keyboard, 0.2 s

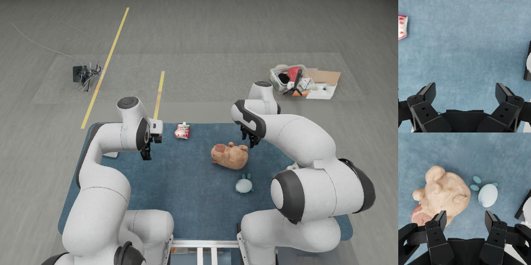R 242 911 524, -3 97 -25, 38 -22 -90, 56. L -225 847 445, 2 100 -1, 5 -1 -100, 85. Camera 1163, 0 84 54, 100 0 0

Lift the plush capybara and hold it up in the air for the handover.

R> a17 f32 w37 k7 q11 j3
